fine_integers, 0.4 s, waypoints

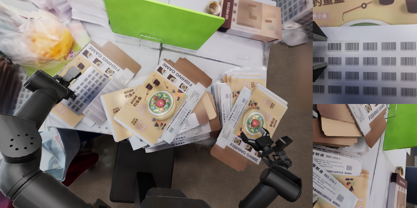R 355 -432 218, 75 32 -58, 36 -93 -4, 107. L 411 556 45, 0 0 -100, -49 -87 0, 35. Camera 298 197 939, 15 -15 -98, 13 -98 17
35500,-43200,21785,-25820,-4611,-13241,10660,41084,55620,4498,-30336,8007,-59,3474

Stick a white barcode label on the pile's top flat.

35500,-43200,21785,-25820,-4611,-13241,10660,41071,56117,4550,-30331,8004,-56,3422
